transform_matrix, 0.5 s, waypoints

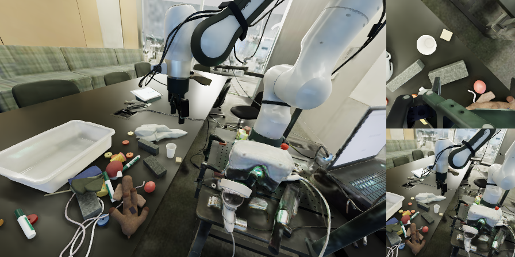R 362 94 295, -5 -1 -100, -68 74 3, 84. Camera 193 562 563, 17 -84 -52, -95 -28 15
matrix: -0.735 -0.676 -0.052 0.362 -0.676 0.737 -0.013 0.094 0.047 0.025 -0.999 0.295; gripper: 0.084

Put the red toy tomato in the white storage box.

matrix: -0.615 -0.789 -0.005 0.391 -0.789 0.615 -0.007 0.153 0.008 0.000 -1.000 0.265
